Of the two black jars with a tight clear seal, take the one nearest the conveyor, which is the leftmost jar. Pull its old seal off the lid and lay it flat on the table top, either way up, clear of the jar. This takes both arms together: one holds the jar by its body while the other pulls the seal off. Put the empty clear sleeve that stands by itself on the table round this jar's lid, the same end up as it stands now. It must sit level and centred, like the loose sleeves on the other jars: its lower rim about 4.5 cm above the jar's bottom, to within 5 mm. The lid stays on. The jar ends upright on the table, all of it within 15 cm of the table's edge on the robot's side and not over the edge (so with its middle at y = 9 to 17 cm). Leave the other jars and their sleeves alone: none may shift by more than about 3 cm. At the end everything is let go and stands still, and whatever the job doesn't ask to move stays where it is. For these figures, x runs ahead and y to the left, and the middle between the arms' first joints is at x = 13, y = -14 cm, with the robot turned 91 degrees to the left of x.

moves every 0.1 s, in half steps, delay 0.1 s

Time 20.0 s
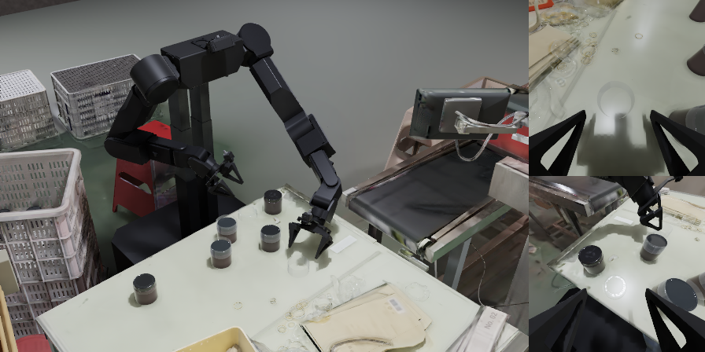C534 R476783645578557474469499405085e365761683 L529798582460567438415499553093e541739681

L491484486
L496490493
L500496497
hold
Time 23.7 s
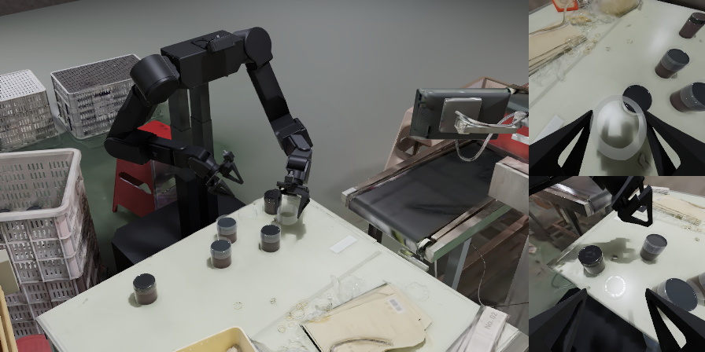C534 R476783645578557474469499405085e365761683 L517783611477567429405499530071e529764722

L486484565496492499500
L483484565494492500500
L485486567497492500500
L485486569497492500500
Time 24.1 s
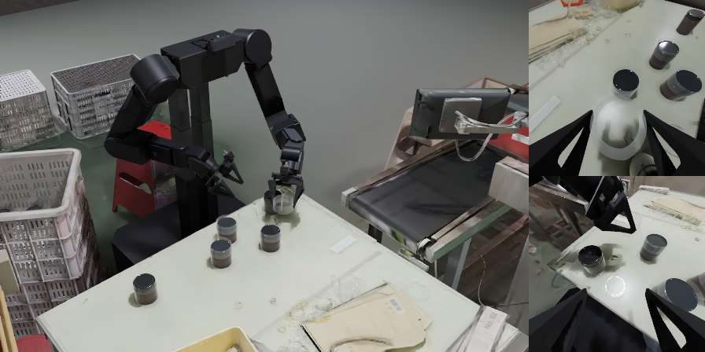C534 R476783645578557474469499405085e365761683 L514783624482567428403499524071e524767735

L485484567496492499500
L485486567496492499500
L490486541
L492486534497496500500
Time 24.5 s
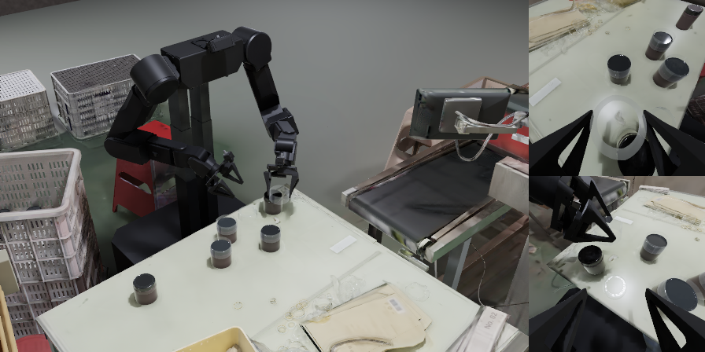C534 R476783645578557474469499405085e365761683 L511783637486567427402499518071e518767749

L493486535497494500500
L490490541
L492494528
L497494517496498499500e485498521
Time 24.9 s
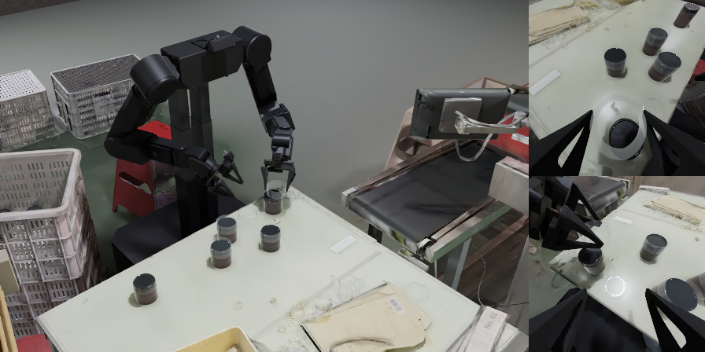C534 R476783645578557474469499405085e365761683 L509783644488567427401499516071e515767756

L496496516
L489502517
L490498513
L496494510
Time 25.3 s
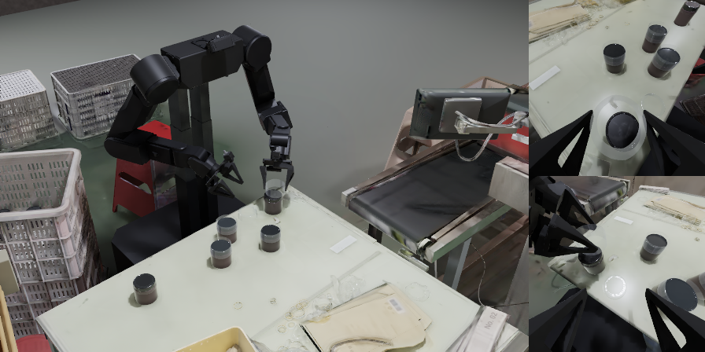C534 R476783645578557474469499405085e365761683 L508784647489567426401499514071e513766760

L496500510
L497502508
L496504507
L499502507
